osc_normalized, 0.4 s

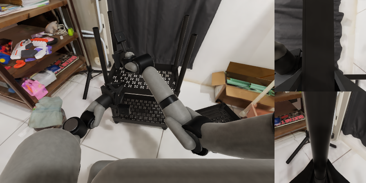R 662 167 356, 77 54 -34, 58 -82 2, 17. L 493 126 303, 79 -61 -2, -3 0 -100, 37. Base. Camera 65 62 719, 70 0 -72, 0 -100 0

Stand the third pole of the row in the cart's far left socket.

[0.016, -0.019, -0.004, -0.009, -0.021, -0.004, 0.11, -0.016, 0.002, -0.055, -0.001, 0.029, 0.000, -0.56, 0.000, 0.000, 0.000]
